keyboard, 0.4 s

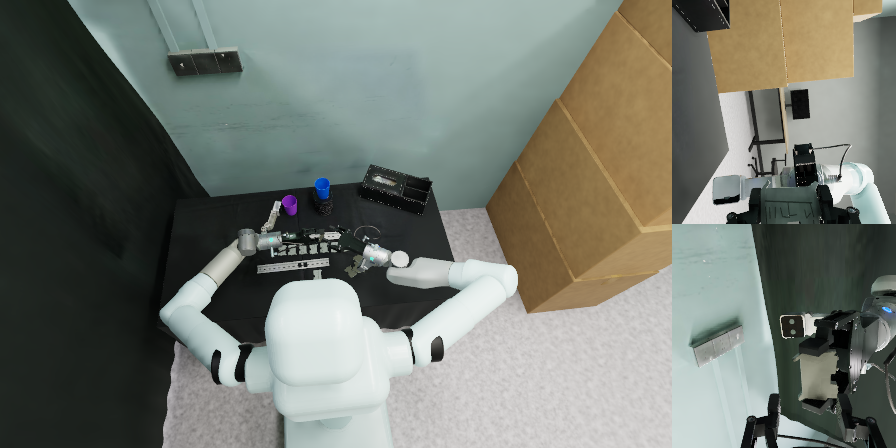R -45 1081 613, -90 -2 43, -43 -4 -90, 46. L -82 1096 620, 99 7 15, 8 -100 -6, 47. Camera 1336, -2 85 52, 100 2 0

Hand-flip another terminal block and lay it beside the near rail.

R> d23 f20 w5 k14 e7 l5 L> a21 f18 s4 i9 e5 j6 x11
